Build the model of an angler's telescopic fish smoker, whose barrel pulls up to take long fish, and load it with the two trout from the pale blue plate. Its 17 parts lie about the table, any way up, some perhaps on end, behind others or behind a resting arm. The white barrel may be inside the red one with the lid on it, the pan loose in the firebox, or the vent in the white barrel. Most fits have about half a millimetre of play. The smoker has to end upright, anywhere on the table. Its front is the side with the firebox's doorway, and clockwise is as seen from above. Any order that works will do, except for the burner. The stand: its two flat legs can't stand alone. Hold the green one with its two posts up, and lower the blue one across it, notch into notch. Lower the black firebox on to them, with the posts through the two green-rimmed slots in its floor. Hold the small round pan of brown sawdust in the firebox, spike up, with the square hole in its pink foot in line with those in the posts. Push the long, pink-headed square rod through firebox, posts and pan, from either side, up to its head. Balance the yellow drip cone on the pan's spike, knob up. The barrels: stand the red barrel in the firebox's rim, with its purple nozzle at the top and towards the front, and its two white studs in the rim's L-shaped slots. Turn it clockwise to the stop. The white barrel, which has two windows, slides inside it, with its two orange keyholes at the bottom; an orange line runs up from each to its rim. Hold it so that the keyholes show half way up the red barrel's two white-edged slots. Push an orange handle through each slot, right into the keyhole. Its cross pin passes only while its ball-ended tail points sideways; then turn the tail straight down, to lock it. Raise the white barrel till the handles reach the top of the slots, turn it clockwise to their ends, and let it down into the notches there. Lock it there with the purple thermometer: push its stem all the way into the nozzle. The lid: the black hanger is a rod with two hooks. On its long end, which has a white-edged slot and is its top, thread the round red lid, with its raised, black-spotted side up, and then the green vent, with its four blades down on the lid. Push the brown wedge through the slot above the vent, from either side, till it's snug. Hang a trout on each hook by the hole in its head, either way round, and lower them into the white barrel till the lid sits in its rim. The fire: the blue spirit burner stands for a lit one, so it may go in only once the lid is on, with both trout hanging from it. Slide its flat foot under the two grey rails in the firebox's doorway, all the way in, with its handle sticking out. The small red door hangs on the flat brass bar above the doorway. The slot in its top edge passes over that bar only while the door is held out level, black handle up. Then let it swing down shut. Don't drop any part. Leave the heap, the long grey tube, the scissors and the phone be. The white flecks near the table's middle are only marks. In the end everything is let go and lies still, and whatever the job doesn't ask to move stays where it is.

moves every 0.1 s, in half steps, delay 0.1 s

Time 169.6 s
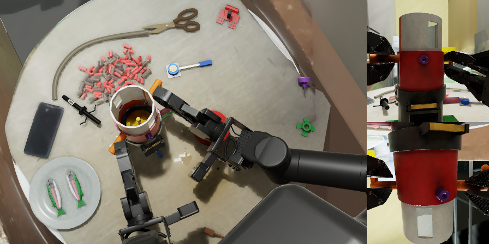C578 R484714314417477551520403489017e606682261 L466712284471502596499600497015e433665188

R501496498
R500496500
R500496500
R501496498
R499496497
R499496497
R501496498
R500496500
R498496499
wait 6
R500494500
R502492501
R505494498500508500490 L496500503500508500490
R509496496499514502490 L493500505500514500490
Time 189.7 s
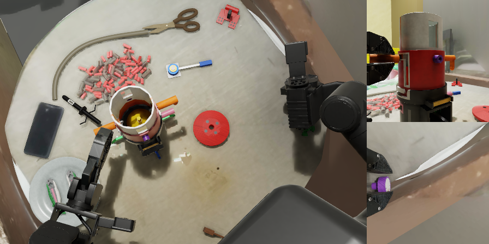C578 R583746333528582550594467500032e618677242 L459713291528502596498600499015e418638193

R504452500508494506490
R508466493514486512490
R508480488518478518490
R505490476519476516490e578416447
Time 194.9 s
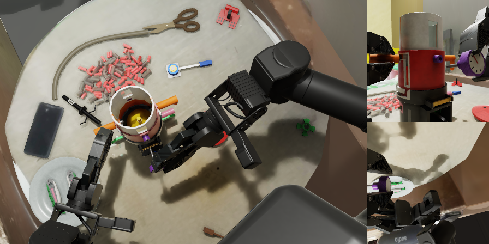C578 R486715270432553449444418490032e605674283 L459713291528502596498600499015e418638193

R499496506521488493490
R497494505514492498490
R503500508515492496490
R502498505511496496490
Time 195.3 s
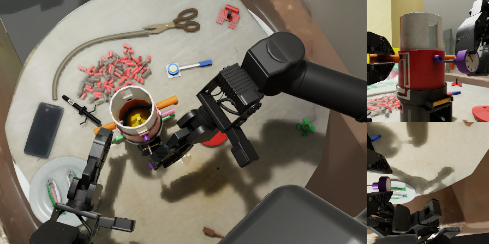C578 R486715271438562452441423476032e603673287 L459713291528502596498600499015e418638193

hold
hold
hold
hold
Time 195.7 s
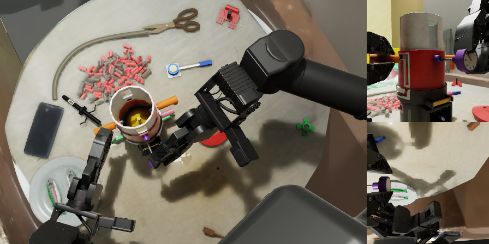C578 R486715272439564453441424474032e602673289 L459713291528502596498600499015e418638193

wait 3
R500500504
R497498510498498499490
R497498510
R495498511
R496498509
R495496511
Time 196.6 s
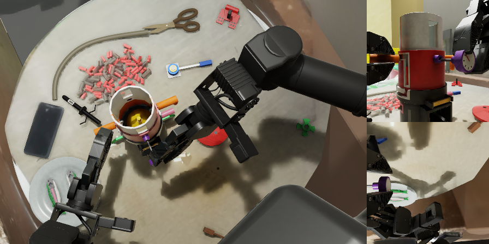C578 R486715274440564452441424474032e601672290 L459713291528502596498600499015e418638193

R494496508
R494498508
R493498510
R494500513
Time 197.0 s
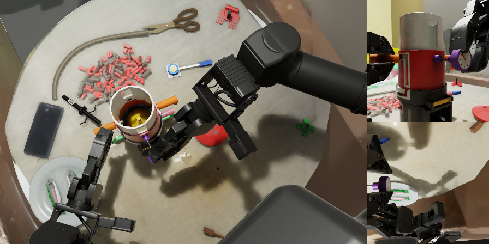C578 R485714275440564452441424474032e600672291 L459713291528502596498600499015e418638193

R492500512
R492500512
R494500513
R495498511
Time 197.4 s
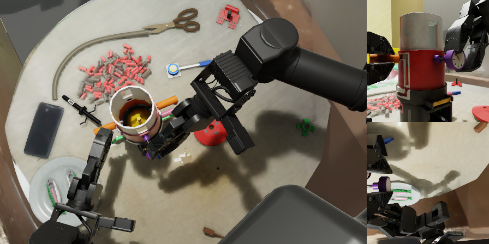C578 R484714277439564452441424474032e599672292 L459713291528502596498600499015e418638193

R493500510
R493500510
R492500512
R492498512
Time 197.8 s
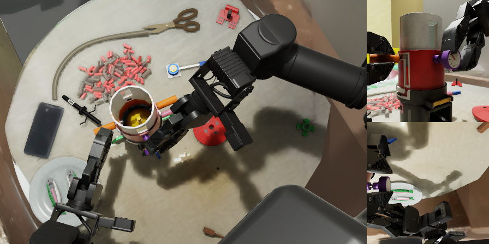C578 R484714279439564452441424474032e598671293 L459713291528502596498600499015e418638193

R493498510
R495500506
R496500504
R497500505
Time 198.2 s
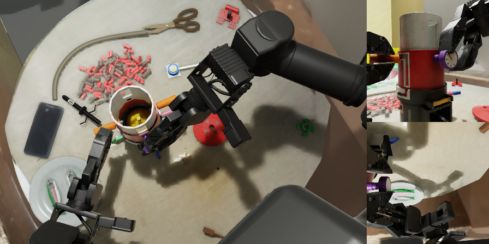C578 R483714280440563452441424474032e597671294 L459713291528502596498600499015e418638193

R498500504
R498500504
R498500504
R498500504
R498500504
R498500504
R498500504
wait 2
R498500504500502500515 L500500500500500500515
R498500504500502500516 L500500500500500500515
R499500502500500500513 L500500500500500500513
R501500494499498502506 L500498500502500501506
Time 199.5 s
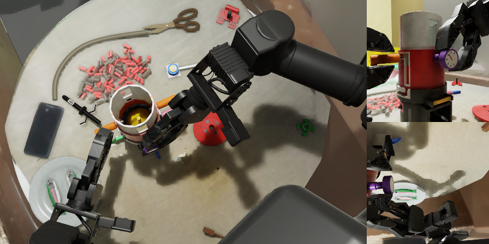C578 R483714281439564453440424474045e597671293 L459714291528502596498600498027e418638193

R501498494
R501498494
R501498494
R501498494
R511488501 L496498487500498500500
R520478510 L490498470500496500500
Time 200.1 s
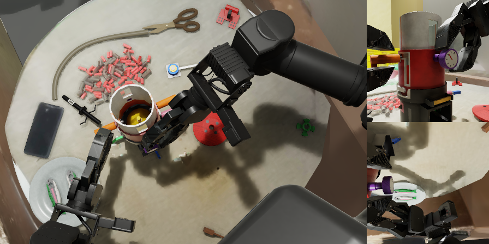C578 R483713281439563452441423475046e598671294 L458713290528502596497600499029e418638191

R526472520497500505500 L481496457496488494500
R528470521495500511500 L477490453495480488500
R519482512488506519540 L477484466492478480500
R507494504482510527540 L476480481487478471500
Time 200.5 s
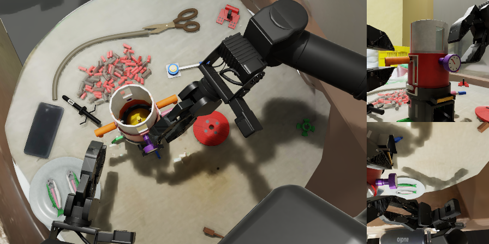C578 R487707284431552450451415481064e602671291 L453712281514505599508599493029e416636182

R508510497479518525540 L478474496488478470500
R508512502479524523534 L479472503490478470500
R515520501480528517523 L482476504488478470500
R519526503479530512513 L484476505487478471500
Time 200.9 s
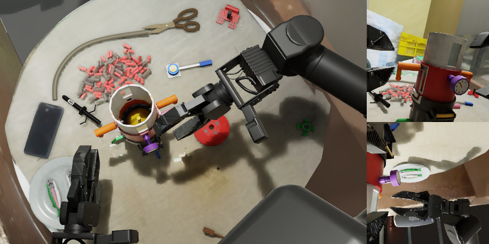C578 R488710285416533458463407501106e608674280 L448709281499514599531594487029e416633176

R525534504479532505505 L488476510489478472500
R530540504480534499500 L487478512489476472500
R534544504481534493500 L488480514489476472500e503500481
R536548504482532487500 L493480514489478472500e503502486
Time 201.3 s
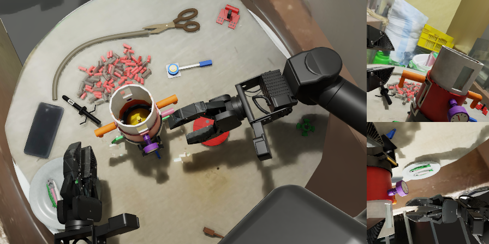C578 R493717287408530473465408519109e615676267 L445706282487523596549586486029e416632173

R538548505482530482500 L493484514490476470500
R538546504482528478500 L494484517489476472500
R538544504484524474500 L497484519491478473500
R536542504484522474500 L499482520491478473500
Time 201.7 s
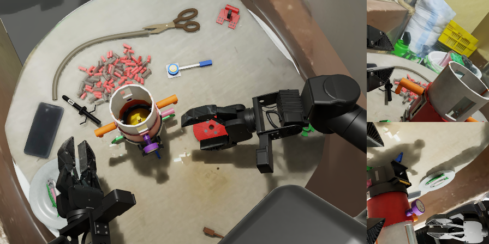C578 R501727290410543488456418537109e621675254 L443705285476536590568572489029e416632173

R534538508482520473500 L499488520489478472500
R534536508483518471500 L499486524491478473500
R530530511484516470500e499500466 L497488523491478473500
R529528510481516470500e494504472 L497488523489478472500
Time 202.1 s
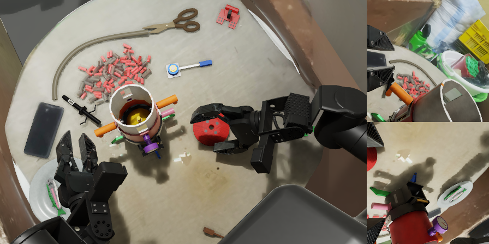C578 R509737292423563493444438555109e622674247 L442705288470552580585553497029e415632178

R525522513480514472500 L496490522489478472500
R525520513480512472500 L496488527491478473500e502506523
R521514517480512472500 L495492524491478473500e502508523
R519510516478510473500 L498496521489478472500
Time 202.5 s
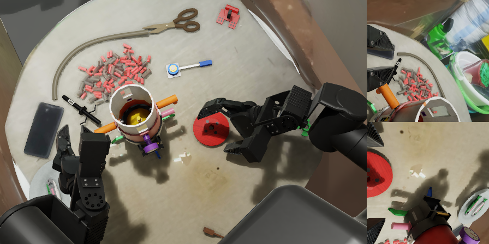C578 R516742295438578489439462569109e619676247 L442705291470566569594534508029e415632184

R516506517477508475500 L496500521489478472500
R514506521477508475500 L496496525491478473500
R510502521476508477500 L496500522489478472500
R509500522474506476500 L496500522489478472500
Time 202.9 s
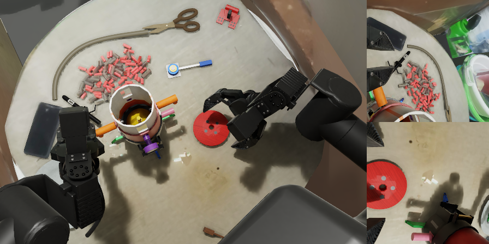C578 R521745298454585476438488578109e614679252 L442707293475578558597515520029e416632189

R506498519480504481500 L494502521489478472500
R502496519486504488500 L494506521489478472500
R501498507492502494500 L496510521487478471500
R497498505 L497512519487478471500
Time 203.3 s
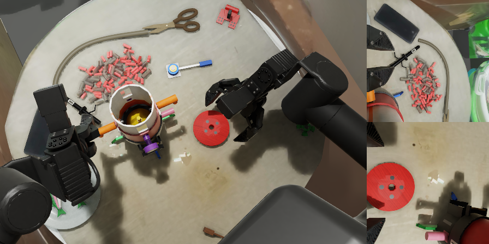C578 R522744301460586469440500580109e610681258 L442710296484587547594500533029e416632194

Re513490518 L496514518487478471500
Re516488521 L496520516487478471500e510518525
L496526516487480471500e512522526
R496498498 L498532513486480470500
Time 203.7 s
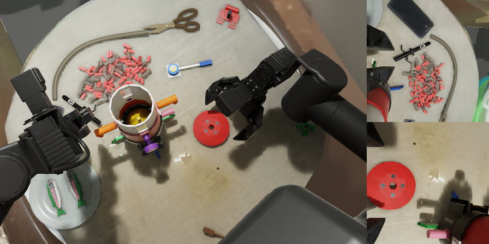C578 R522745301460587469440501580109e611680260 L442714298496593537586484548029e418634199

R496498498 L496536512486478470500
L495540511486478470500
L493548510485478472500
Re511492514 L493554510487476473500
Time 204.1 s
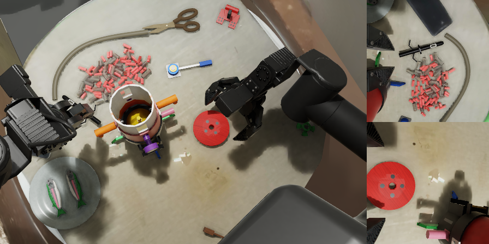C578 R522745301460586469440500580109e612679261 L442724301514595526571472565029e421638206

Re513490515 L497536505492486485500
L496532500493490487500
L499532506494488486500
L494536504493488487500
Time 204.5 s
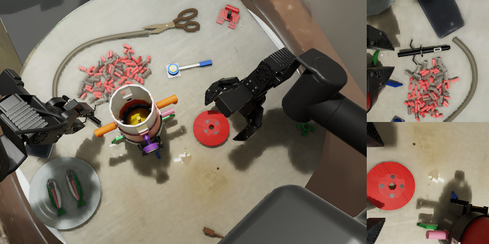C578 R522745300460587469440500580109e613679262 L441730301520595523563469571029e424641210

L499530502496490489500
L499520502497492492500e513518509
L499516502496494494500
L502512505498496495500
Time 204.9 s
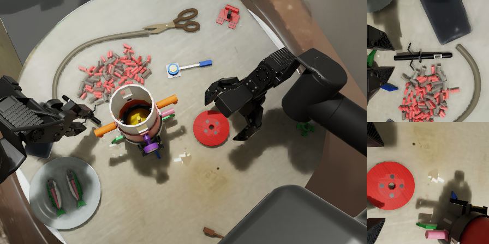C578 R522744300460586469439500580109e613678263 L441735301525594521557468576029e427644213

Re506494510 L500510504500496496500
Re508494511 L500510504500496496500
L500512504498496495500
L501512503498496495500
